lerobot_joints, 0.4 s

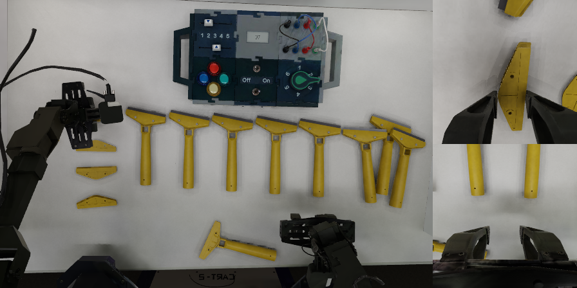R joints 21 -8 58 -1 42 -157, 192 -214 113, -1 0 -100, -2 -100 0, 44. L joints 4 36 11 0 42 86, 433 315 30, 2 0 -100, -100 -8 -2, 29. Camera 431 -9 875, -8 1 -100, 0 -100 -1
{"right_j1.pos": 20.9, "right_j2.pos": -8.5, "right_j3.pos": 57.9, "right_j4.pos": -1.2, "right_j5.pos": 41.5, "right_j6.pos": -156.8, "right_grip.pos": 62, "left_j1.pos": 3.5, "left_j2.pos": 35.6, "left_j3.pos": 11.1, "left_j4.pos": 0.2, "left_j5.pos": 41.6, "left_j6.pos": 86.5, "left_grip.pos": 40}

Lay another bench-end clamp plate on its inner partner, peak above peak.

{"right_j1.pos": 20.9, "right_j2.pos": -8.5, "right_j3.pos": 57.9, "right_j4.pos": -1.2, "right_j5.pos": 41.5, "right_j6.pos": -156.8, "right_grip.pos": 62, "left_j1.pos": 3.3, "left_j2.pos": 37.0, "left_j3.pos": 10.6, "left_j4.pos": 0.2, "left_j5.pos": 41.8, "left_j6.pos": 87.1, "left_grip.pos": 26}
